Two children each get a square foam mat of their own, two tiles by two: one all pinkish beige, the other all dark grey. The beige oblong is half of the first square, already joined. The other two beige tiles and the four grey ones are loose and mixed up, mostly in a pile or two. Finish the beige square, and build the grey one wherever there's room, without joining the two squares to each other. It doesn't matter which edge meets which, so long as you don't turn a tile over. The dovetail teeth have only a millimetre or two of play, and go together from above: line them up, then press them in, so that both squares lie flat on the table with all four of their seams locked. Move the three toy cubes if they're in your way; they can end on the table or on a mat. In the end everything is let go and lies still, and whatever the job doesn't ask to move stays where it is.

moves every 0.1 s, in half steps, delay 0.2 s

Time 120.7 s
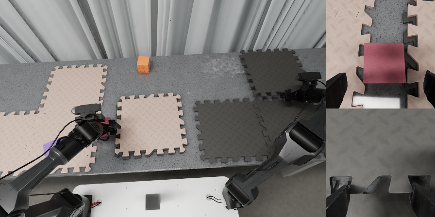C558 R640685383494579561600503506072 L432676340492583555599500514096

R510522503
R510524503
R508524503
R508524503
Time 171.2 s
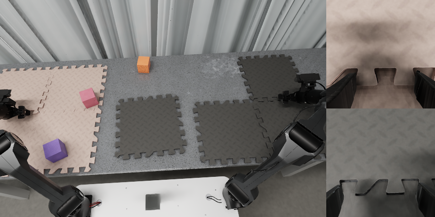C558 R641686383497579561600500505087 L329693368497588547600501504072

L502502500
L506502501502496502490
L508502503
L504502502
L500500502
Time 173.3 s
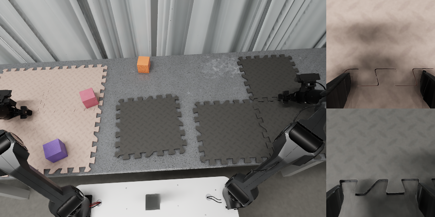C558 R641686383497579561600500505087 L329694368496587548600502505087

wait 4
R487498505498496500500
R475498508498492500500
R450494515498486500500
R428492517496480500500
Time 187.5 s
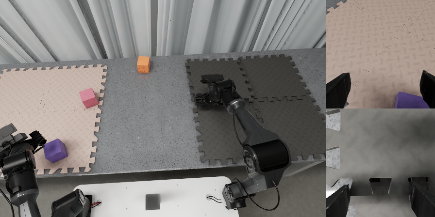C558 R545686375494592538600504505072 L371660318448563558575500566087

R514486521513498493490
R512488521513498493490
R508488519511498493490
R504490517511498495490
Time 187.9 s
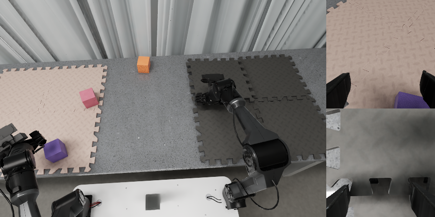C558 R546686376496592539600503505072 L371660318448563558575500566087

R501492510506498497490
R497494506
R496496502
R496498500
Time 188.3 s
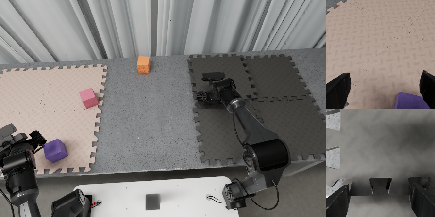C558 R548685378498591542600500505072 L371660318448563558575500566087

R496498500
hold
R496504502500500500508
R496512502
R496526504
R496540504496498500500
R498538500
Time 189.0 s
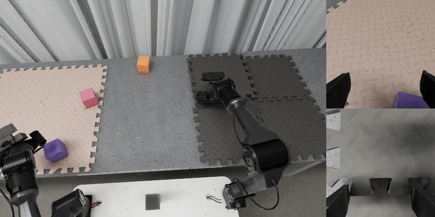C558 R547685379498590543600500505072 L371660318448563558575500566087

R498526498
R500514496
R500508500
R500508504494500499500
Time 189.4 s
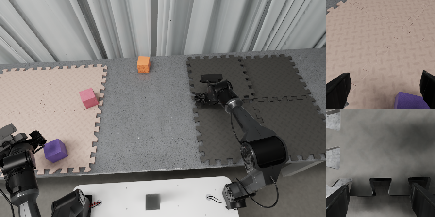C558 R546689379497591542600500506072 L371660318448563558575500566087

R500510502
R500506500
R501504492
R501502488
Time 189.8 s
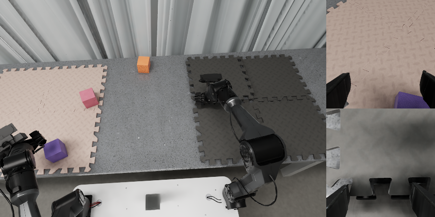C558 R546690380498591541600500506072 L371660318448563558575500566087

R501504486
R502504482
R502504480
R502504482
R501502488
R501502494496502500500
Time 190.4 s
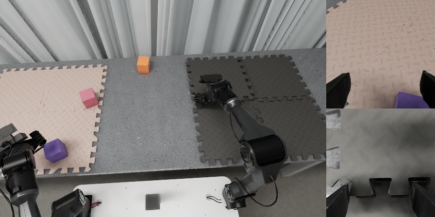C558 R546690379498591541600500506072 L371660318448563558575500566087

R500502498
R502502502
R502502504
R502504504
R502504498
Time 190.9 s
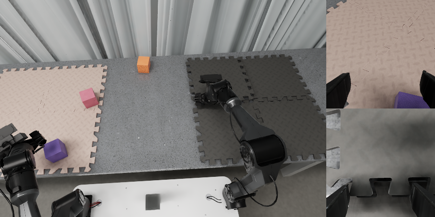C558 R546690379498591541600500505072 L371660318448563558575500566087

R503504494
R503504490
R503504486
R503504488
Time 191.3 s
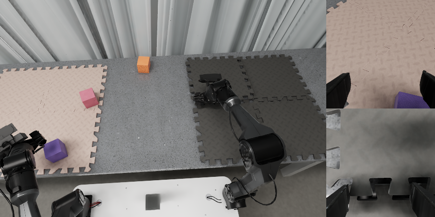C558 R546690380498591541600500505072 L371660318448563558575500566087

R503504490
R503504490
R503504490
R503504490
R503504490
R503504492
R503502494
R503502494
R502502496
hold
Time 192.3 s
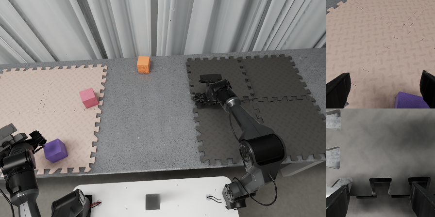C558 R546690379498591540600500505072 L371660318448563558575500566087

hold
hold
hold
R506506497502500500490
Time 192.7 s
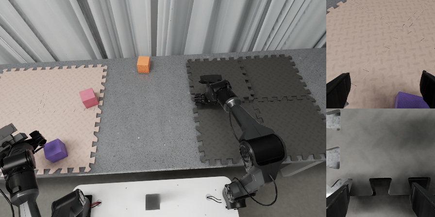C558 R546691379498592539600500505072 L371660318448563558575500566087

R515512491502498502490
R513512493
R508510497
R498506500502502502490
R494506499
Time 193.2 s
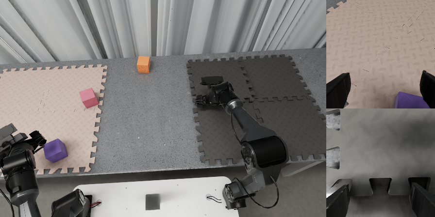C558 R548692378498592540600500506072 L371660318448563558575500566087

R490506499502504502490
R488506501
R492504501
R496504504
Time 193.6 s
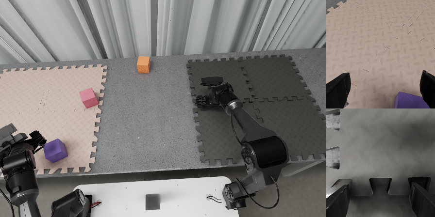C558 R548692377498591541600500506072 L371660318448563558575500566087

R504504502
R508504503502498500490
R508504501
R508504501
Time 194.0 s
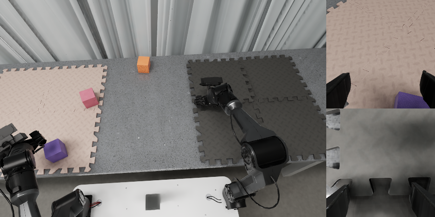C558 R547692377498591541600500505072 L371660318448563558575500566087

R502504500
R498504500
R494504501502504502490
R490504503
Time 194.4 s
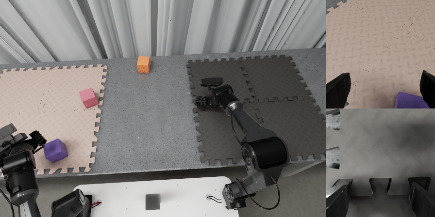C558 R548693377498591541600500506072 L371660318448563558575500566087

R489504505
R491504505
R497504506
R501506506
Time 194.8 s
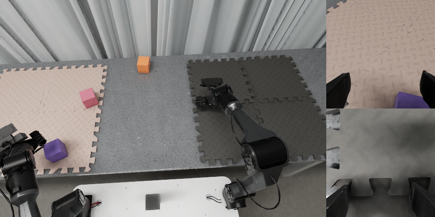C558 R547693377498591541600500505072 L371660318448563558575500566087

R506506505500498500490
R508506505
R504508504
R499508506502500500490
R499508506
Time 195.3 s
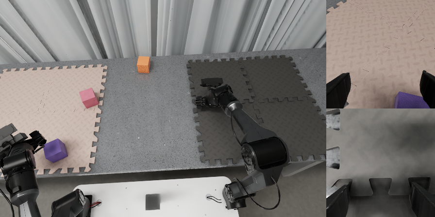C558 R547693377498591541600500505072 L371660318448563558575500566087

R499508506
R500508504
R500508504
R500508504
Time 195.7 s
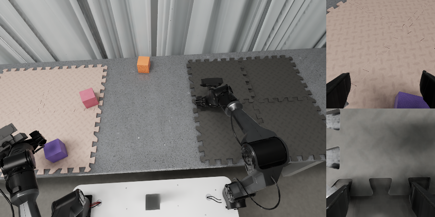C558 R547693377498591542600500505072 L371660318448563558575500566087

R500506502
hold
hold
hold
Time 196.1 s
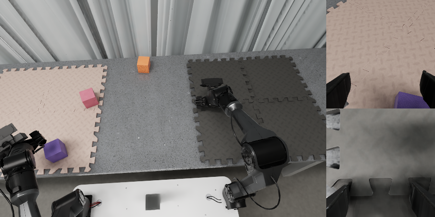C558 R547693378497591542600501505072 L371660318448563558575500566087

R500502500498500498517
R500502500498500498517
R500502500498500500512
R496504498
R496502498
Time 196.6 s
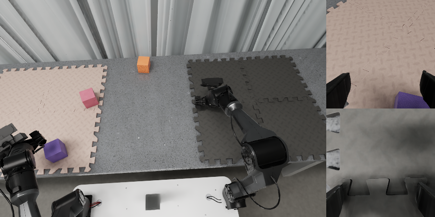C558 R548693378498590543600500505087 L371660318448563558575500566087

R496502498
R496502498
R498502498
R498502496
R500502496
R500502496
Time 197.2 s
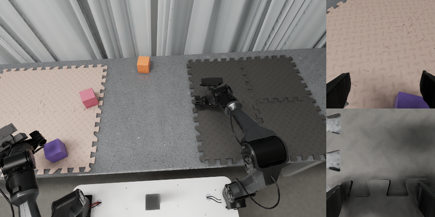C558 R547693378498590543600500505087 L371660318448563558575500566087

R500502496
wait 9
R500486498
R500470498
R503448488506500499500
R504424484516498502500
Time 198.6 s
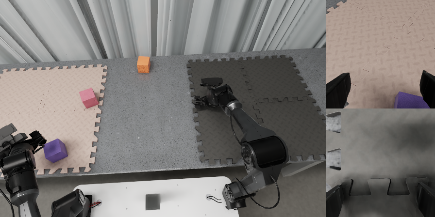C558 R548693377498591541600500505087 L371660318448563558575500566087

R504406478528498505500
R507402473534496503500
R506412462536496504507
R508418459538496504507
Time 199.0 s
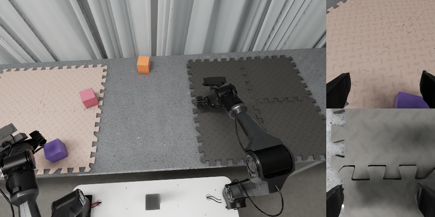C558 R549685372498590544600500506087 L371660318448563558575500566087

R510422457542496504507
R510422457546496507500
R507438471542496506505
R504452484536498506500
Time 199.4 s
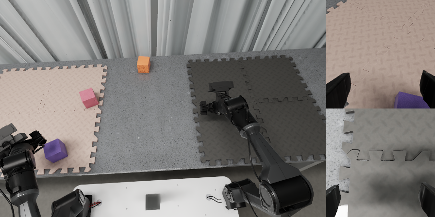C558 R550675362496583555600499509095 L371660318448563558575500566087

R498464498530498505500
R497468506526498505500
R497470508525498507500
R497470510525498507500
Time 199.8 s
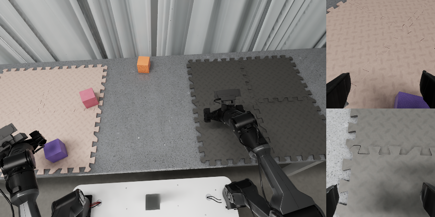C558 R552672355494576564599499510099 L371660318448563558575500566087

R495470510523498506500
R495470512524498504500
R494470518522498504500
R494470521518500504500
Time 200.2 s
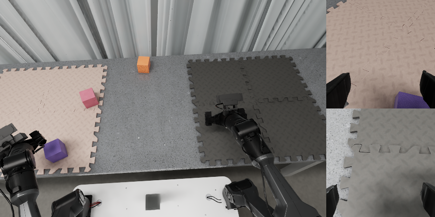C558 R553671352492573568599500511099 L371660318448563558575500566087

R491472525516500504500
R491472525516500504500
R493472525516500504500
R493472525516500504500
